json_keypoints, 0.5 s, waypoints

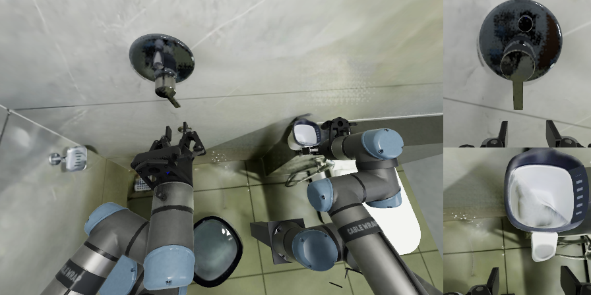R 335 -411 795, 25 0 -97, -6 -100 -1, 65. L 352 84 1056, 95 0 -32, 7 -97 21, 43. Camera 142 11 1489, 33 -8 -94, -10 -99 5
{"right": {"points": [305.2, -410.5, 911.1, 337.8, -368.0, 795.5, 332.7, -453.2, 794.3]}, "left": {"points": [238.9, 84.5, 1094.5, 354.7, 53.5, 1062.6, 350.2, 115.0, 1049.1]}}

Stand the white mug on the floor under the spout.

{"right": {"points": [300.5, -427.7, 912.2, 343.6, -391.8, 797.9, 330.5, -476.0, 798.2]}, "left": {"points": [246.9, 90.7, 1100.6, 365.5, 60.2, 1081.0, 363.0, 122.1, 1070.2]}}
